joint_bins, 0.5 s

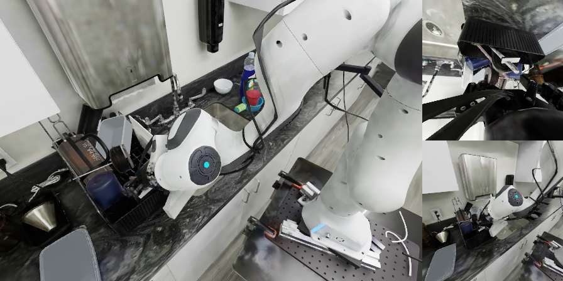R joints 12 5 23 -133 -90 158 110, 517 334 231, 71 5 -70, -8 100 0, 87. Camera 123 495 782, 41 -54 -73, -80 -60 0

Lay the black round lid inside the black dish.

129 139 129 127 104 122 153 255
